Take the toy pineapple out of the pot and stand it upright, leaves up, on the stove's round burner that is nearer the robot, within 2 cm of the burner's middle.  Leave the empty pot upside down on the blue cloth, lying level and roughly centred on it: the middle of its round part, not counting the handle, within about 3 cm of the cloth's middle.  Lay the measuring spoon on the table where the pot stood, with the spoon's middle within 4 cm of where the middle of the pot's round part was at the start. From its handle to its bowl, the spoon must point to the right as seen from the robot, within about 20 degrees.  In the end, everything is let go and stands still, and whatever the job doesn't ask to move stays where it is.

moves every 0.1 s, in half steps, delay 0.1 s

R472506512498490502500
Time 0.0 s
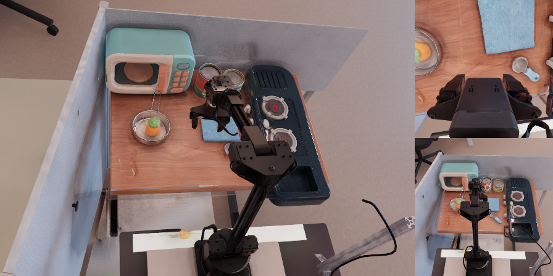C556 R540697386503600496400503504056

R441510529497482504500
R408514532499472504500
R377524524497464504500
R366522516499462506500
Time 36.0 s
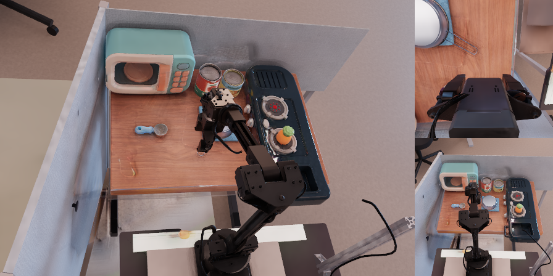C556 R540693375495600499492501600055

R506496501
R504498501
hold
hold
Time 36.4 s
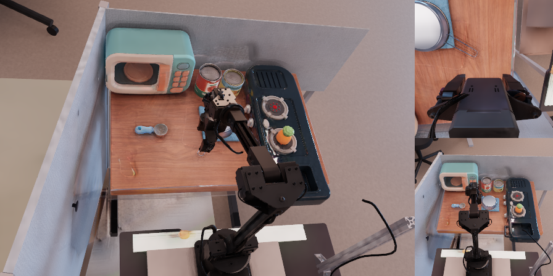C556 R540692375496600499493501600055

hold
hold
hold
hold
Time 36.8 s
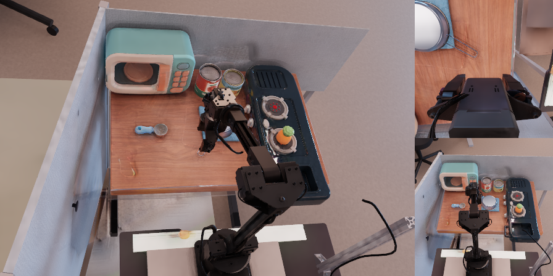C556 R541692375496600499493501600055

hold
hold
hold
hold
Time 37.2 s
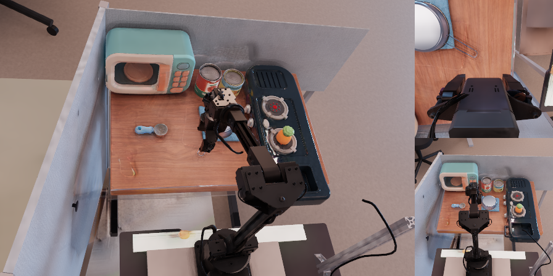C556 R541692375496600499493501600055

hold
hold
hold
hold
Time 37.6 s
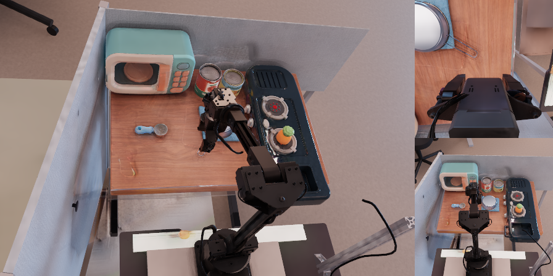C556 R541692375496600499493501600055

done
